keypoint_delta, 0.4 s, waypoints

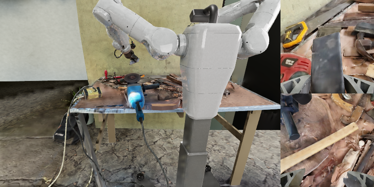R 294 97 1112, -60 79 13, 11 -8 99, 49. L -54 158 1234, 30 59 75, 78 30 -54, 33. Camera 402, 0 33 94, 100 0 0

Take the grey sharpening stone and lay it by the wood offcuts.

R500500500499501496500500505 L398566446379488540423510485
